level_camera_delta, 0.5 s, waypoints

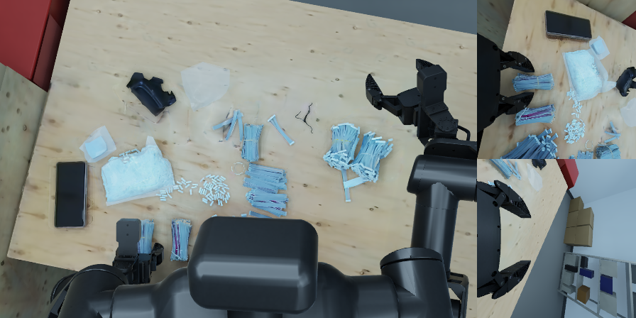R 339 1272 408, -25 57 78, 95 -1 31, 105. L -234 1472 13, 2 94 34, 100 -1 -3, 55. Camera 1496, 0 99 16, 100 0 0

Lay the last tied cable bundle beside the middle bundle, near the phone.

L500482500499500500503
